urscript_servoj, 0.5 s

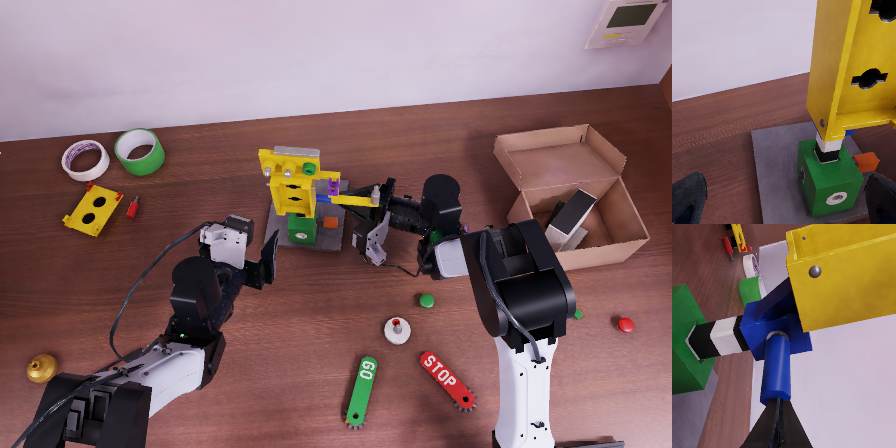R joints 8 127 59 63 -58 -80, 466 -36 131, 40 91 -3, 23 -6 97, 2. L joints -15 92 29 50 9 3, 406 116 155, 89 -40 -22, -41 -91 0, 76. Camera -1 1 919, 47 -3 -88, -9 -100 -2
servoj([0.1364, 2.2132, 1.0378, 1.1079, -1.0087, -1.3980]) # right
rq_move(248) # right
servoj([-0.2686, 1.6026, 0.5026, 0.8690, 0.1592, 0.0470]) # left
rq_move(49) # left

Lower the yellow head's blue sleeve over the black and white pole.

servoj([0.1523, 2.2148, 1.0424, 1.0978, -1.0012, -1.4019]) # right
rq_move(250) # right
rq_move(46) # left
